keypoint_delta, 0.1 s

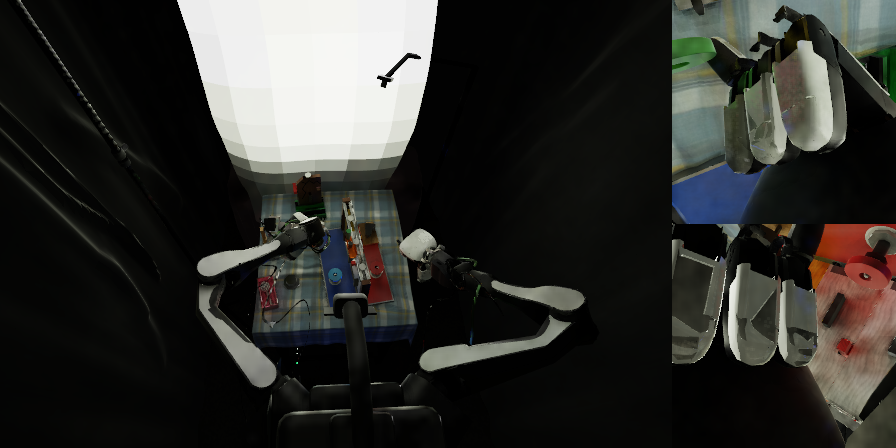R 254 1079 509, -31 94 -14, 43 0 -90, 68, tips 39 122 72, 43 30 86, 26 79 3, 39 82 -12, 57 74 -22. L -152 1101 561, -38 79 -49, 0 53 85, 41, tips 22 -106 82, 23 -43 87, 19 -76 14, 35 -76 4, 52 -75 -7. Camera 1162, 1 85 52, 100 -1 0

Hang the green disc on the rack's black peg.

R500500500498500505502500495t500499500i500501500l500500500 L512506516479476476484491508t500500500i500500500
